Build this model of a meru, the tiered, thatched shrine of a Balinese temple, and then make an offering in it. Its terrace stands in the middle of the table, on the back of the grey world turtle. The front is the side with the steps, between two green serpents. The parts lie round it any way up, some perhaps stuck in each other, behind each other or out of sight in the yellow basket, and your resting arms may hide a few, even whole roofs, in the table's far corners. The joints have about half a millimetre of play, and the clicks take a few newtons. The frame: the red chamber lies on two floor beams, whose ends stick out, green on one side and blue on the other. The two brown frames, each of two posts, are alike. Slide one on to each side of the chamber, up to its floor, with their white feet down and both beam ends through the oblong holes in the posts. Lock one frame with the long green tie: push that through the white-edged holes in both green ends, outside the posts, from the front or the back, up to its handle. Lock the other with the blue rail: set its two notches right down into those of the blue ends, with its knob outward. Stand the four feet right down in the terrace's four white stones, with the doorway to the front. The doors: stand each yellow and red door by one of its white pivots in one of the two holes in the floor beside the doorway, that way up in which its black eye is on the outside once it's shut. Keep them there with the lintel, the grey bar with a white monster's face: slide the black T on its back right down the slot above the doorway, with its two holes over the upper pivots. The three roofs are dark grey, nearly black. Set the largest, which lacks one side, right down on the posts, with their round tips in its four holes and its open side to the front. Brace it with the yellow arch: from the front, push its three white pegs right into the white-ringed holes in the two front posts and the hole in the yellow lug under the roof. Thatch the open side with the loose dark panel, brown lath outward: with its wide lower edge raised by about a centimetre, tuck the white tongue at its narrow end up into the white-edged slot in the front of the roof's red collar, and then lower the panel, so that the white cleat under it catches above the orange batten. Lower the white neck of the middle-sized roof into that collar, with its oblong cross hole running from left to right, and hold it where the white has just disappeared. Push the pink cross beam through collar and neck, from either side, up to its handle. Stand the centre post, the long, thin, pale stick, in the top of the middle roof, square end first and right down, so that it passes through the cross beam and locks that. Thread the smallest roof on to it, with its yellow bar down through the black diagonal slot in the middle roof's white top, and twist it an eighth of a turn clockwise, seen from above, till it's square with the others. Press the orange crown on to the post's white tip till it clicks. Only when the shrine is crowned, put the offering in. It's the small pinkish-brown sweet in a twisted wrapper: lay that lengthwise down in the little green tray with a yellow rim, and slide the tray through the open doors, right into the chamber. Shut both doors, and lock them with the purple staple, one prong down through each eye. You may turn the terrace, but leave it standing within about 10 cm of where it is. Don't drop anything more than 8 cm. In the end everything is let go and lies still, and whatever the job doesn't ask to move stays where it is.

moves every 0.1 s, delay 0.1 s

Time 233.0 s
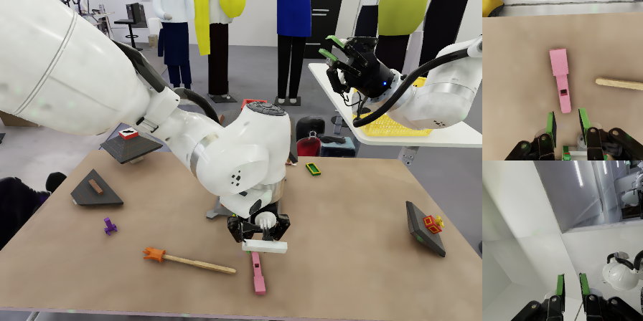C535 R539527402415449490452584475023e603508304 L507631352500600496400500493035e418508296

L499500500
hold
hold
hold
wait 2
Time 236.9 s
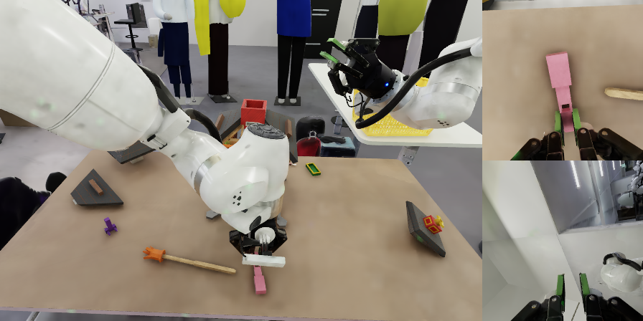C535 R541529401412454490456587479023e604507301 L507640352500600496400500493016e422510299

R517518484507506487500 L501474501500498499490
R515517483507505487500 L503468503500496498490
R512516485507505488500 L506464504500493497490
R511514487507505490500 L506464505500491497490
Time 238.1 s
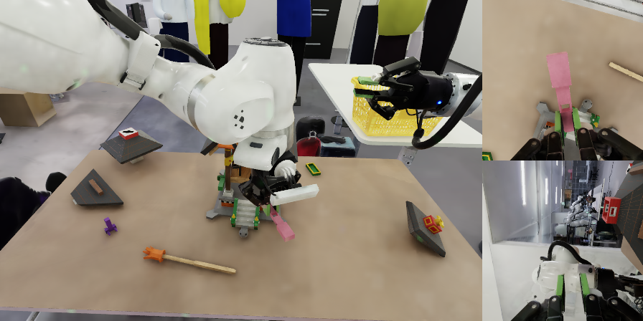C535 R557545388400496505497599514023e604503276 L515602359512599502408512462016e411506292

R513513490508505490500 L509469508501489496490
R511511492506504491500 L508474507500491497490
R510512490506504491500 L508474507500490497490
R509518488508505490500 L509472509501488496490
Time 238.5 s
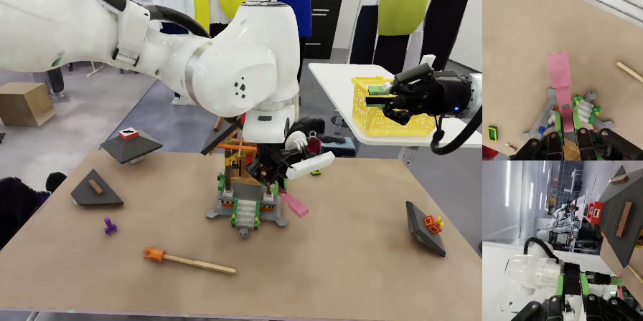C535 R562550384401508511511596524023e603503267 L518591363517598505416517448016e410505290

R506512491505503493500 L507479507501493497490
R500511489505503494500 L506479506501492497490
R498517489506502492500 L510476510501487496490
R499515489505503493500 L510477508501490496490
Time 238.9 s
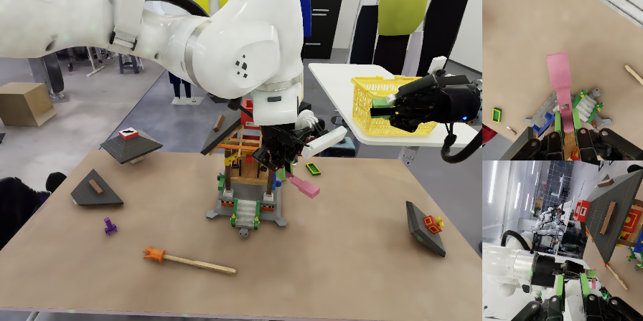C535 R563557381403518517523592532023e601505260 L522581367522597511427523436016e410505290

R498507491503502496500 L509479508501489497490
R498507495503501497500 L513478512502485495490
R497508496 L516473515503484494490
R499503498 L514478512502484494490
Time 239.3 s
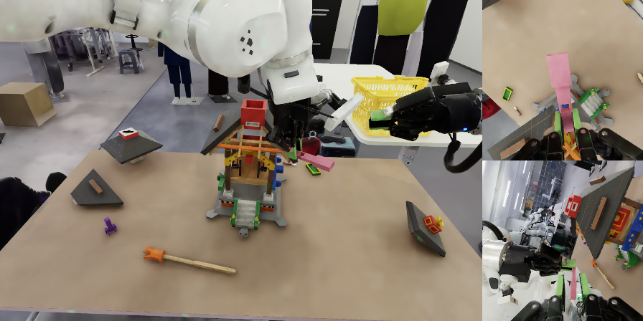C535 R562560377404522519528589536023e599506255 L526571371525595518443530423016e411506291

L514484514501483494490
L514485514502484494490
L510490508501491497490
L508494507501491497490
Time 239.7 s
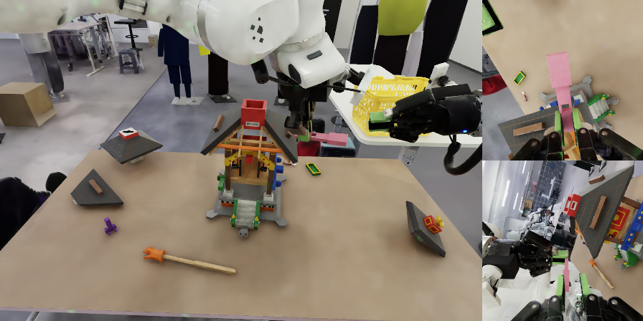C535 R562560377404522519528589536023e599506254 L531566376528593526463535414016e413506293

L508495509501489496490
L510494510502490496490
L507497505501494498490
L505498504501495498490
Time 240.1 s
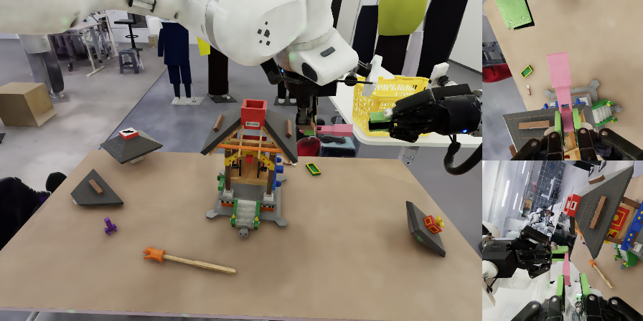C535 R562560377404522520528589536023e599506254 L534565379528591531476538410016e415507294

L505499504501494498490
L506499505501494498490
L506499505500494498490
L506499505500494498490
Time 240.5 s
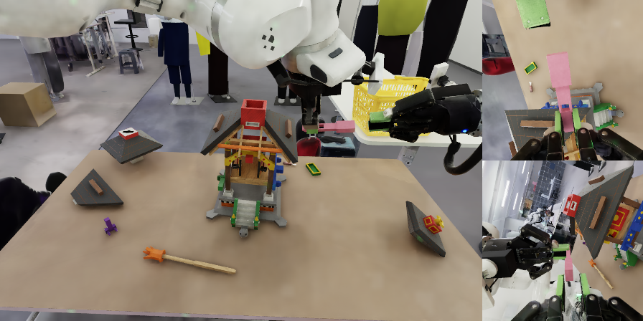C535 R562560378404522520528589536023e599506254 L536565381528590534485539409016e416507295

L505501504501495498490
L504500502
hold
hold
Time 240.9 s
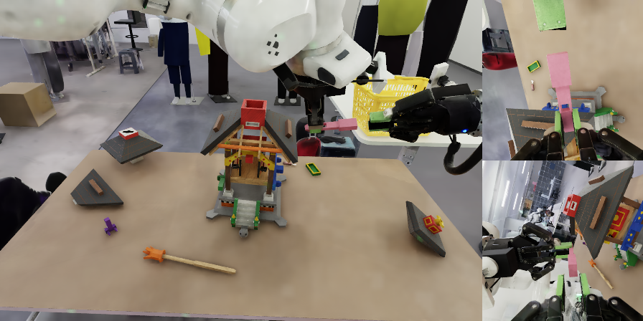C535 R562560378404522520528589536023e599506254 L537565383528589536490540409016e417508295

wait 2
R496501501
R492502502
R487503503501500500500
R486504503
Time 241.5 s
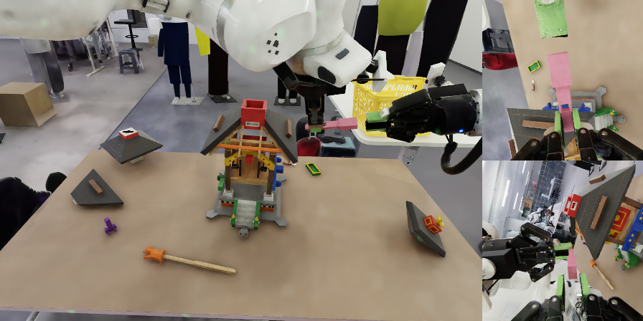C535 R560560378404522519528589536023e599506254 L537565383528589536490540409016e417508295

R488504503
R491503502
R493502502
R493502501
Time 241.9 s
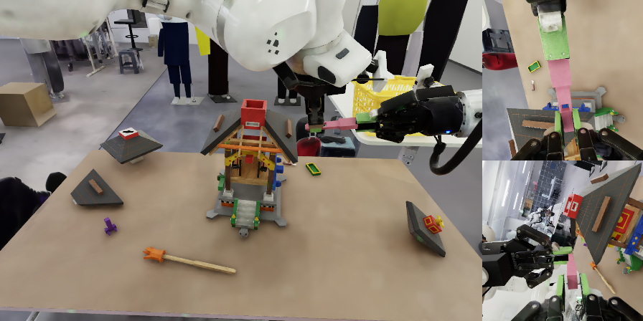C535 R555561379404522519528589536023e599506255 L537565382528589536490540409016e417508295

R493503502
R493503501501500500500
R495502501
R496501501
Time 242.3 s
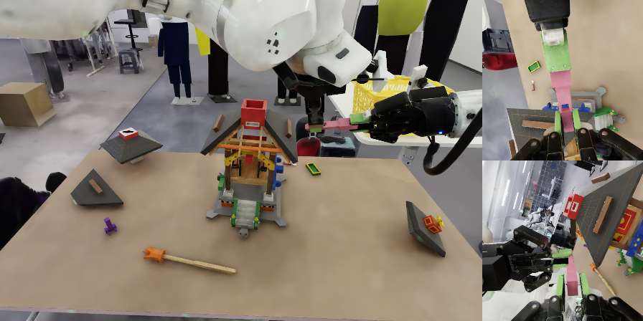C535 R553562380404521519527589537023e599506255 L537565382528589536490540409016e417508295

R498501501
R498501500
R499501500500500500477
R500500500500500500477
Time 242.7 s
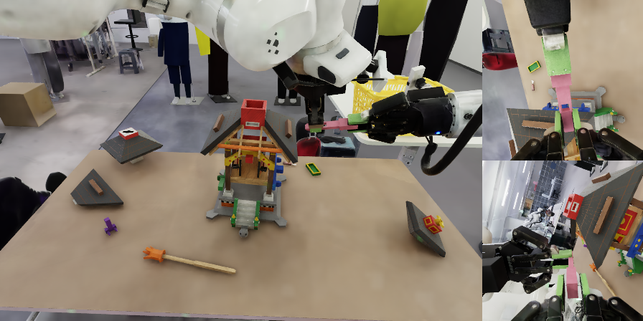C535 R552562380404522519527589537019e599506255 L537565382528589536490540409016e417508295

R500500500500500500481
R500500500500500500487
R500500500500500500487
R500500500500500500487
hold
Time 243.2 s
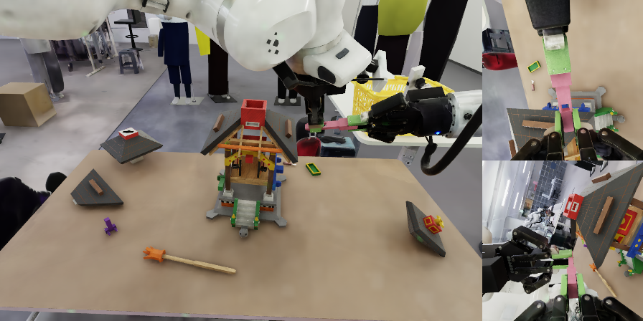C535 R552562380404521519527589537013e599506255 L537565383528589536490540409016e417508295

hold
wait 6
L500501500500500500514
L500501500500500500513
L500501500500500500512
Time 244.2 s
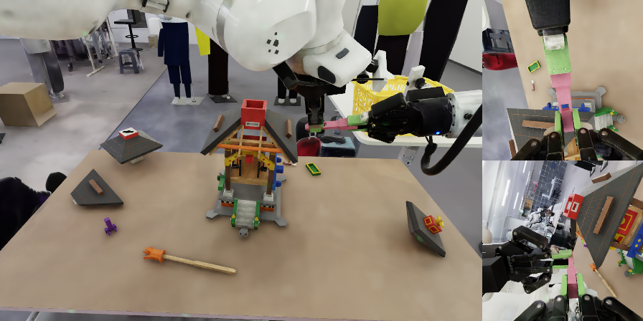C535 R552562380404522519527589537013e599506255 L537565382528589536490540409023e417508295

L500500501500500500505
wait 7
L499498499
L499496498
L497491496
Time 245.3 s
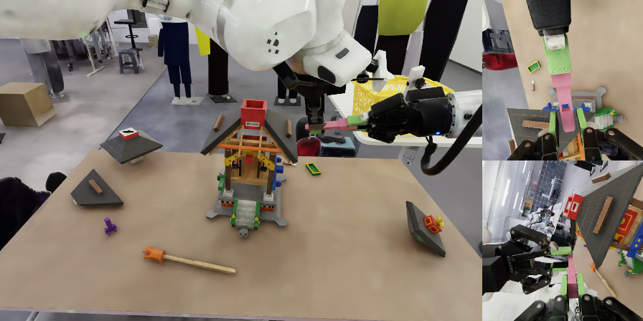C535 R552562380404522519527589537013e599506255 L537564383528589536490540409028e417508295

L495487494
L493483492
L493483492
L495487493
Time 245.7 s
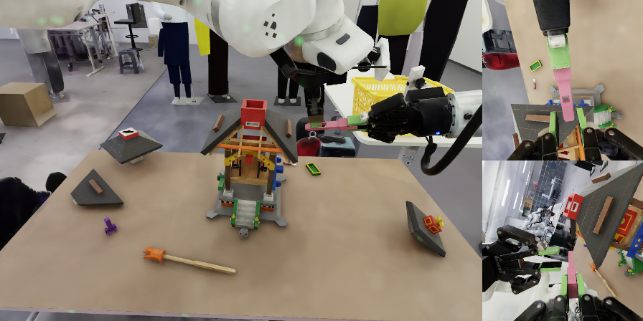C535 R552562380404522519527589537013e599506255 L535558380528589536490540409028e415507294

L496491495
L498497497
L498499498
hold
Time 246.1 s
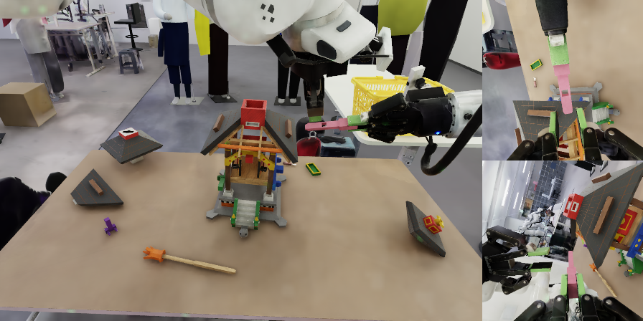C535 R552562380404522519527589537013e599506255 L534556379528589536490540409028e414506293

hold
R498501504499500501490 L494502500499499500540
R495502508497500502490 L488503501499498500540
R491504516494499504490 L475505505499496499540
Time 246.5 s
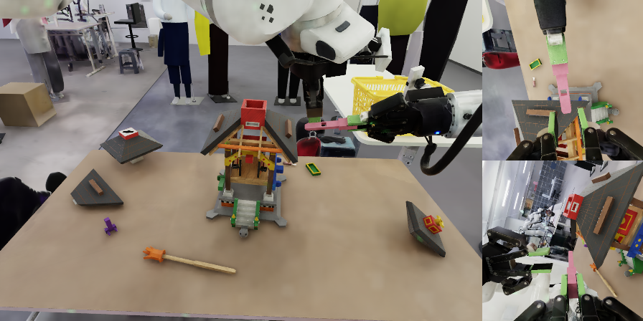C535 R552562381404521519526590535013e599505258 L532556380528589535491539408040e412506292

R488505522492499506490 L468507506498495498540
R491503518494499505490 L475507504499496498539
R491503517495500504490 L477508503499497498530
R490501517493500505490 L474510504498496499520
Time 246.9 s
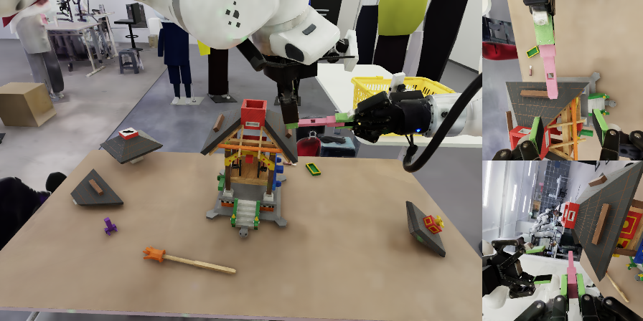C535 R548564388403516516519595526013e601503270 L522559381527590535498537407076e406505288

R488504520493499506490 L468510507498495499511
R487507524492499507490 L469508506498495498500
R487505526491500508490 L471511504498495498500
R488503521492500506490 L474510504499496498500
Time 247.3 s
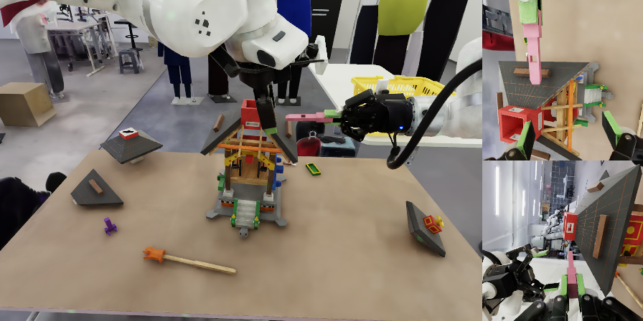C535 R543566397401508514509599513013e602503281 L508563384526590534506533406088e401504284

R489503519493499505490 L474509504499497499500
R491502518493499505490 L472511504498496499500
R490503518494499505490 L469511507498495499500
R493503513496500503490 L470511506499496498500
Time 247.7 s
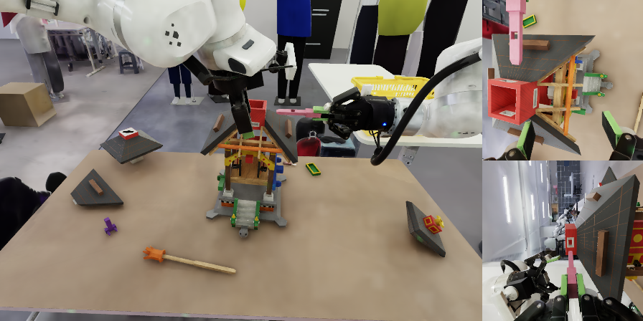C535 R539567403401503512503600504013e602504290 L498567386526591533511531406088e396504281

R496500508498500502490 L470512504498495498500
R497499505498500502490 L470513505498495498500
R497501503 L471512505498496498500
R499501502 L471513505498496498500
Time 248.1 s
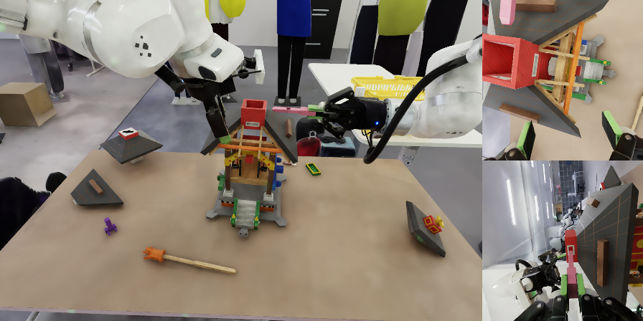C535 R537568406401500512500600500013e602505295 L485572389525591532519528406088e391504277

L470513506498496499500
L470512506499496499500
L471513505499495498500
L471514505499495498500
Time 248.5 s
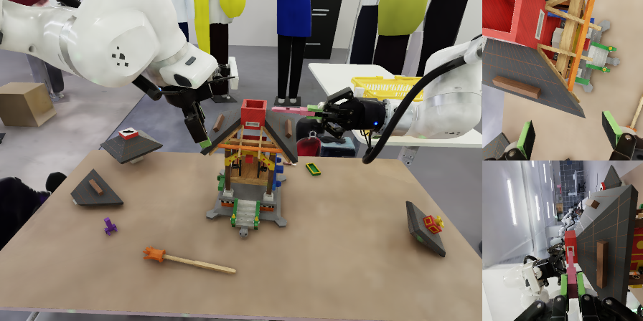C535 R537567407401500512500600500013e602505296 L474577391525592532525525407088e387505275

L471514505498496498500
L471514505498496498500
L474512505498496499500
L474513504499496499500
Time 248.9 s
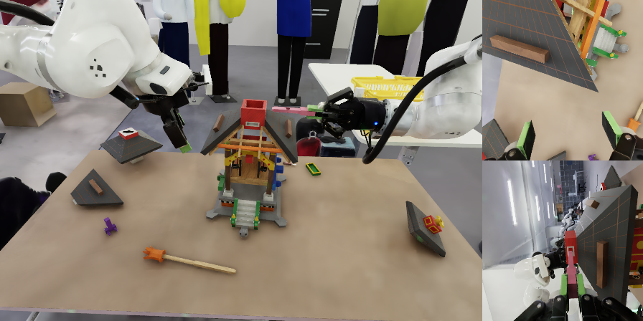C535 R537567407401500512500600500013e602505296 L459583394525592530533521408088e384506273

L474514505498496499500
L469516506498495498500
L470515505498495498500
L472515505499496498500
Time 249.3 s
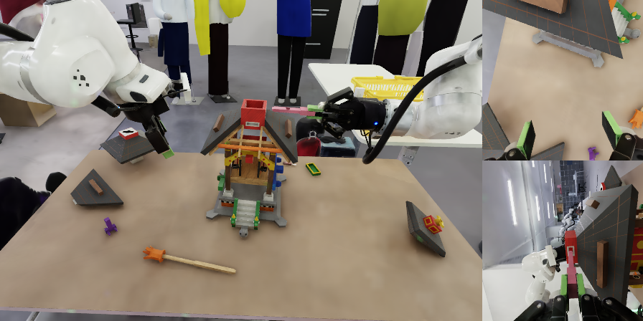C535 R537567407401500512500600500013e602505296 L448589396524592529540518410088e383506272

L471516505499496499500
L471516506499495498500
L471516505498495498500
L471517506498496498500
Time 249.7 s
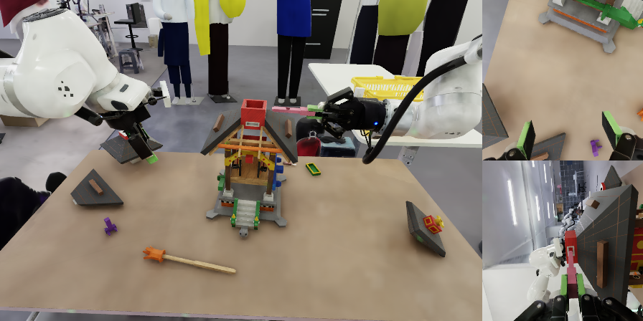C535 R537567407401500512500600500013e602505296 L435596398525593529547515413088e382506272

L471518506498496499500
L472518507498496499500
L471518506498496499500
L471518507499495498500
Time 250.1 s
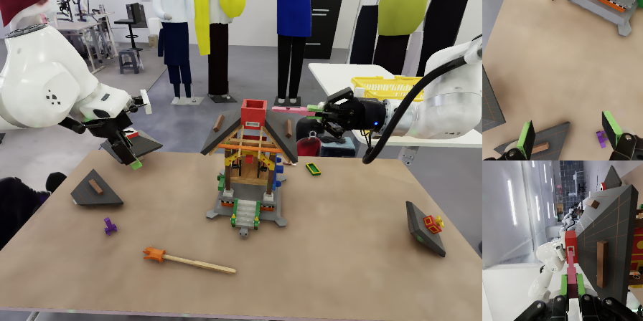C535 R537567407401500512500600500013e602505296 L423603401524593527553511416088e381506274

L471519506499495499500
L472519506498496499500
L472519507498496499500
L472518508498495498500
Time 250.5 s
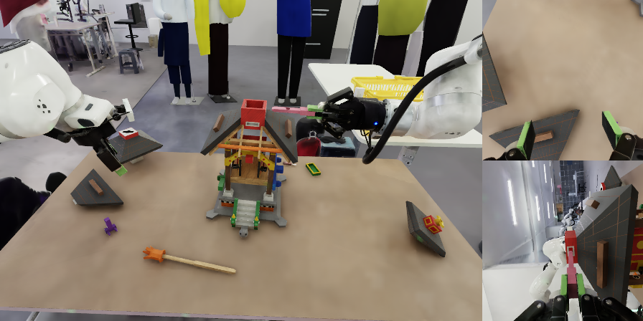C535 R537567407401500512500600500013e602505296 L411611403524593526559508419088e382506277

L471520507498495498500
L484511504
L484511505499498499500
L480515506499496499500
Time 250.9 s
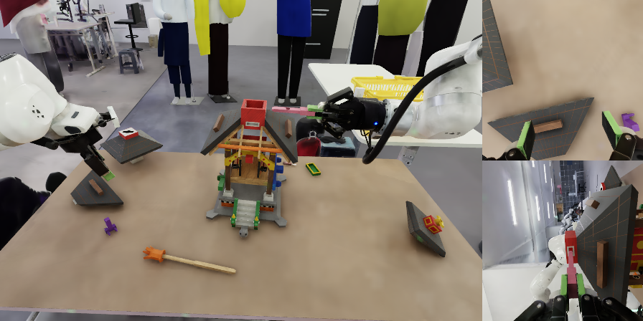C535 R537567407401500512500600500013e602505296 L402616405525593526563505423088e383505283

L471520507498496499500
L479517506499497499500
L485512505499498499500
L485511504499498499500
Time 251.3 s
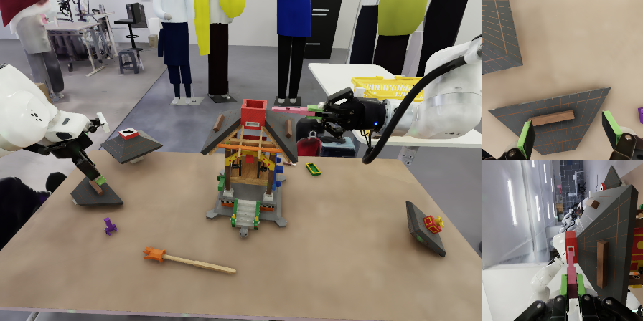C535 R537567407401500512500600500013e602505296 L392624407524594525567502426088e385505288

L487509504
L491507503499498500500
L494506502
L495505502
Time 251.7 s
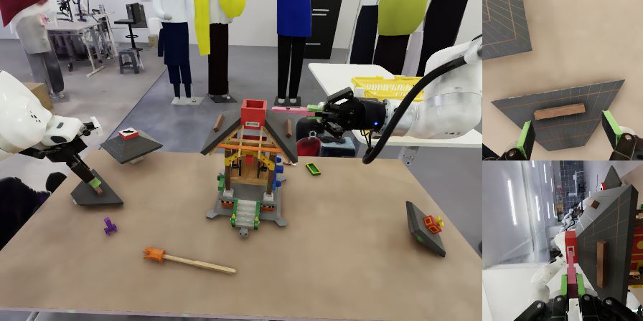C535 R537567407401500512500600500013e602505296 L387627408524594524569501428088e387506292

L494505502500499499500
L494505501
L495504501
L495504502
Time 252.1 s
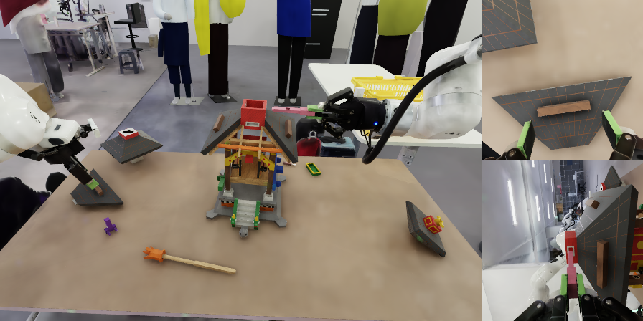C535 R537567407401500512500600500013e602505296 L385628408525594525570500428088e388506294

L498503501
hold
hold
hold
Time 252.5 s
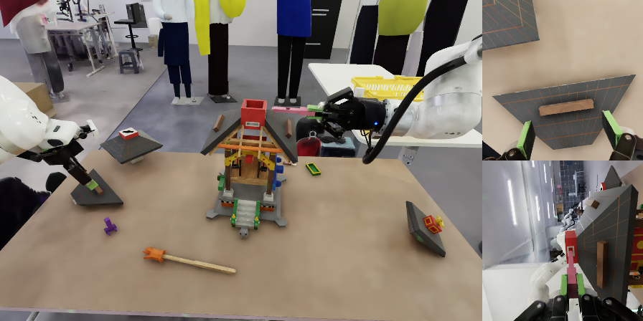C535 R537567407401500512500600500013e602505296 L384629409525594525570500428088e388506296

hold
L501503501499499500500
L502507502
L503512503
L503512504
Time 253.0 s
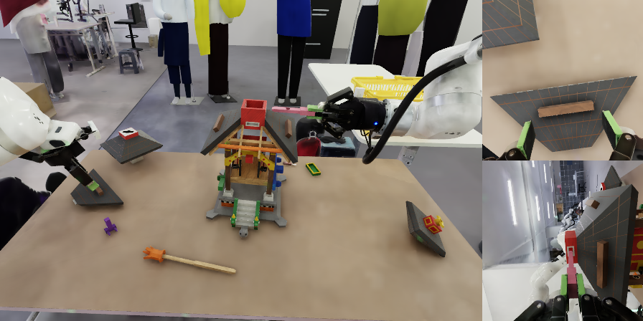C535 R537567407401500512500600500013e602505296 L385632409524594524570500429088e390506298

L502510503
L501507502
L501506502
L501507503
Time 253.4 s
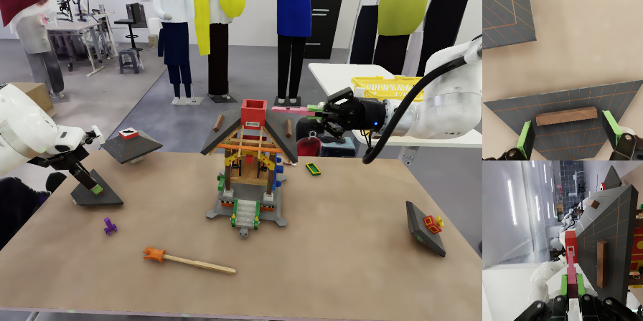C535 R537567407401500512500600500013e602505296 L386635410525594524570500429088e393507302

L502508503
L501506502
L501504501
L501503501
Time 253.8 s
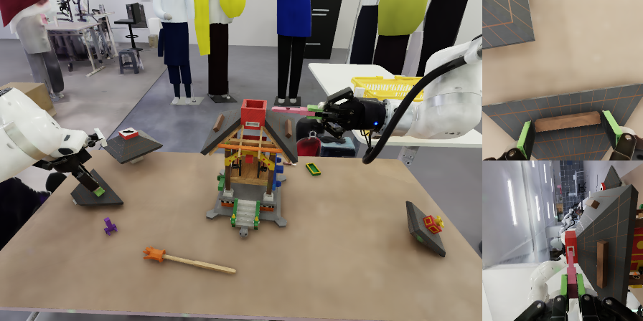C535 R537567407401500512500600500013e602505296 L386637410524594524570500429088e395507304

L500503501
hold
L500500501501499500460
L500500500500499500460
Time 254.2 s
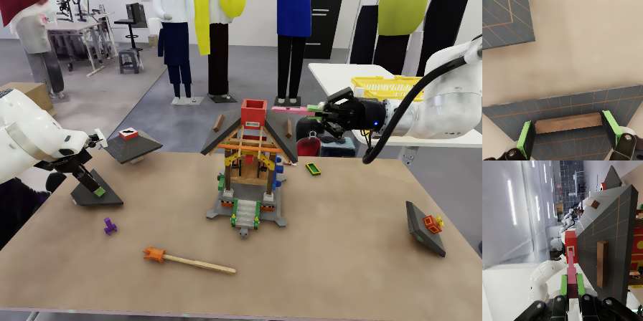C535 R537567407401500512500600500013e602505296 L386637411524594524571500429085e396507305

L501500499500500500460
L501500499500500500460
L500500499500500499460
L500500499500500500460
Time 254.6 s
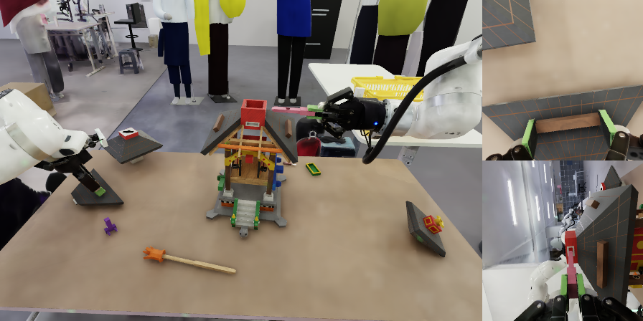C535 R537567407401500512500600500013e602505296 L386637411524594525571500430080e396507304

hold
hold
hold
hold
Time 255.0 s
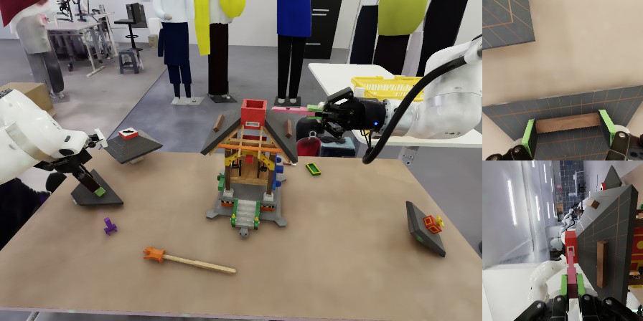C535 R537567407401500512500600500013e602505296 L387637411524594524571500429080e396507304

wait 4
L500498500
L500495500
L500488501
L499482501
L500480499500503500490
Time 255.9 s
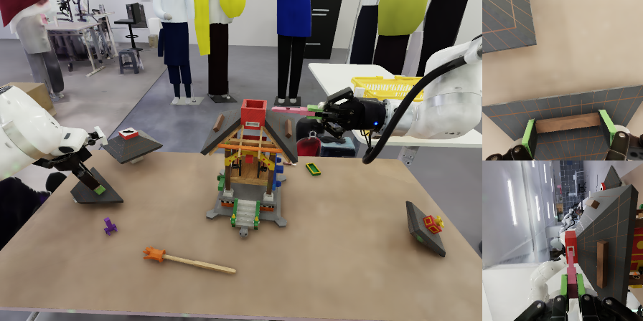C535 R537567407401500512500600500013e602505296 L387634411524594525571501429080e393507301

L502481498500506500490
L506481498500510501490
L508480498500514503490
L510478498501516503490
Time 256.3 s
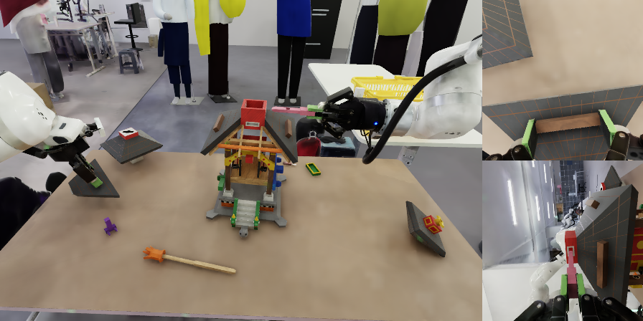C535 R537567407401500512500600500013e602505296 L389626410525594522560503420080e388506295

L511478498501516503490
L513478498501516503490
L514478499501516504490
L514479499501515504490
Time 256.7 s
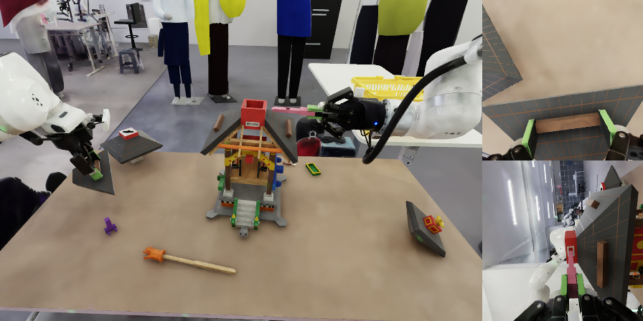C535 R537567407401500512500600500013e602505296 L395617409525595518538507408080e385505290

L515480499501515504490
L518478499502516504490
L521475499502516504490
L524473497502517504490
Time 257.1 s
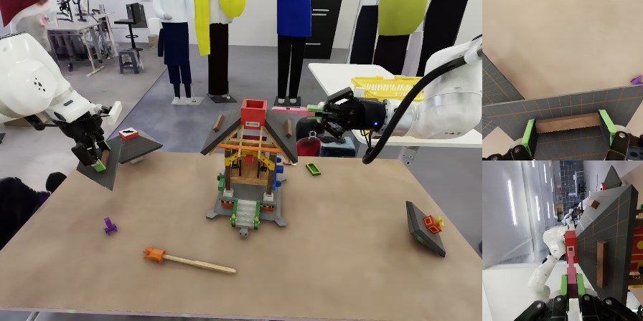C535 R537567407401500512500600500013e602505296 L403608409523596515515512402080e384505287

L526473497502518505490
L529473496502518505490
L529473496502518504490
L531473494502518503490
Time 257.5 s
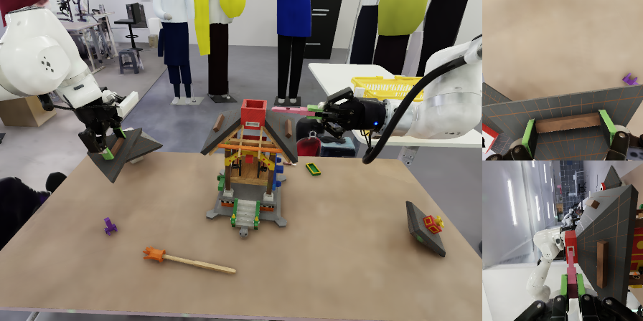C535 R537567407401500512500600500013e602505296 L415597408520597513487516402080e383505284

L531473494502517504490
L532475492502516504490
L531476492501515503490
L533477490501516502490
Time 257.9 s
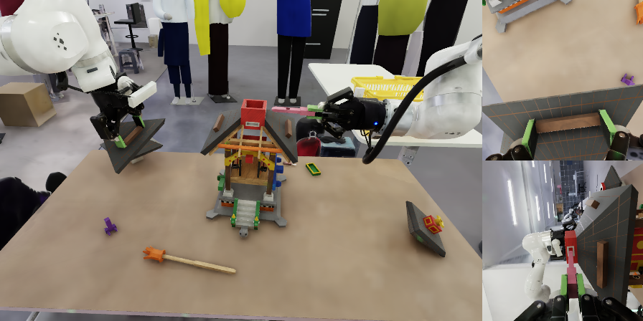C535 R537567407401500512500600500013e602505296 L429587405518598511463518409080e383505283

L535475489501516503490
L534478488501515502490
L529481489501513502490
L521487492501510501490
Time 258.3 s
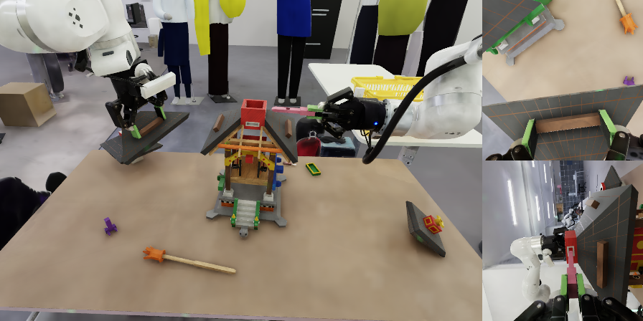C535 R537567407401500512500600500013e602505296 L443578400517598510443518420080e383505283

L523486490501510501490
L526485488501512501490
L524486488500511501490
L524488488500511502490
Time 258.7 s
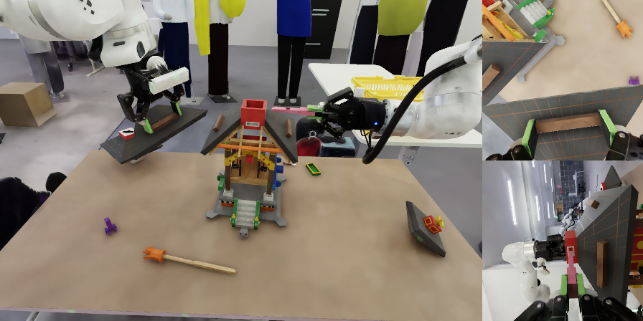C535 R537567407401500512500600500013e602505296 L453572395517598509431519430080e384505284

L526489488500512502490
L530488487500511501490
L529489487500512501490
L528489486500513501490
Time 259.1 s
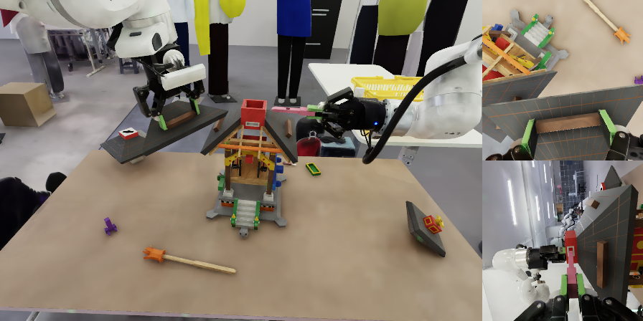C535 R537567407401500512500600500013e602505296 L464568390516598507420518443080e387505285

L524491487500510501490
L525493488500511502490
L527495487500514502490
L526495487500511502490
